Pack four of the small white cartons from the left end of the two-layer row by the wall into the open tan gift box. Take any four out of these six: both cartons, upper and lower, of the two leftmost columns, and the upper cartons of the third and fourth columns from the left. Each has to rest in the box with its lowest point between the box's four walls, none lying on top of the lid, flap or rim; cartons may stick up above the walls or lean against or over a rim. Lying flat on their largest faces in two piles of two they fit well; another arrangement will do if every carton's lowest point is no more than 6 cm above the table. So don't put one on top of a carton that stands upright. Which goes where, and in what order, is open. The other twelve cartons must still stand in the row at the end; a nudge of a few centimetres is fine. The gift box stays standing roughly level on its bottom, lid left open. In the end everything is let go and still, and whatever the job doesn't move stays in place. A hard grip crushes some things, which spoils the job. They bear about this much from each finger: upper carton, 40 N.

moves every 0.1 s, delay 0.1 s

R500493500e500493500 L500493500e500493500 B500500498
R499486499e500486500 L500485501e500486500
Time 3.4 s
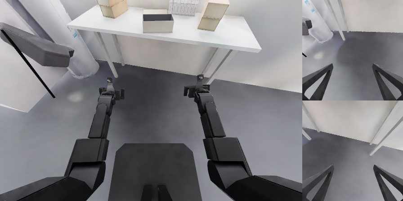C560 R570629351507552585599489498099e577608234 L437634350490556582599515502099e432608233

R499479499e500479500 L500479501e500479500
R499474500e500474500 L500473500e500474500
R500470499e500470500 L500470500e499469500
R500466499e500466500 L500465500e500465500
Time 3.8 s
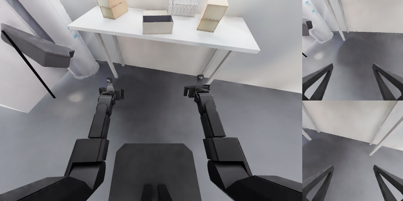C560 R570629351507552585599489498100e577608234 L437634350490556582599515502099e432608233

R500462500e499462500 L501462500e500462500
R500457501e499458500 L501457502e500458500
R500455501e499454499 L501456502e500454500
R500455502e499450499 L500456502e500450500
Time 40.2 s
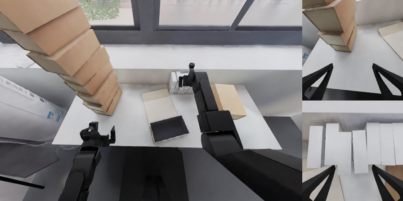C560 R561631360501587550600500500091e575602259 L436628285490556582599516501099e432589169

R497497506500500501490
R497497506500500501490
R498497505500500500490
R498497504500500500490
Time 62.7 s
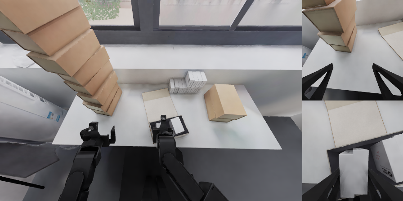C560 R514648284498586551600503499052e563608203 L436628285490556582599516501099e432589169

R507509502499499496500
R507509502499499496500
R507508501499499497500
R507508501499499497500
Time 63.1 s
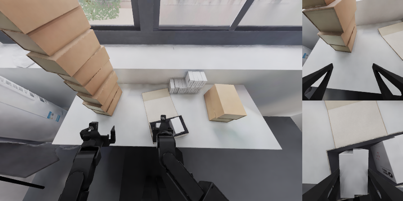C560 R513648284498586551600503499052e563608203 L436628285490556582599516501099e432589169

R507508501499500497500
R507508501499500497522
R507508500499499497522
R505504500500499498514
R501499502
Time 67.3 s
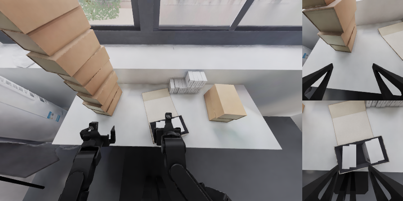C560 R518628279500587550600500500073e565607200 L436628285490556582599516501099e432589169

done
